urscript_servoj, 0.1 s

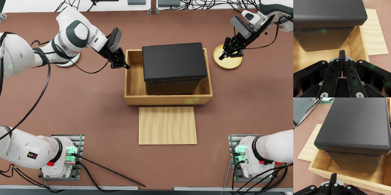R joints 8 -1 -3 -126 37 102 -111, 424 -331 262, -34 57 -75, 94 26 -23, 0. L joints -19 0 -10 -130 -51 123 94, 387 139 250, -26 -61 -75, -96 13 23, 1. Camera -42 28 1025, 32 2 -95, -1 -100 -2
servoj([0.1399, -0.0088, -0.0490, -2.1949, 0.6524, 1.7734, -1.9449]) # right
rq_move(254) # right
servoj([-0.3303, -0.0066, -0.1740, -2.2691, -0.8883, 2.1414, 1.6417]) # left
rq_move(253) # left

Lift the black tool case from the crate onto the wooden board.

servoj([0.1414, -0.0152, -0.0461, -2.2052, 0.6644, 1.7856, -1.9369]) # right
rq_move(255) # right
servoj([-0.3371, 0.0030, -0.1754, -2.2597, -0.9055, 2.1529, 1.6381]) # left
rq_move(254) # left
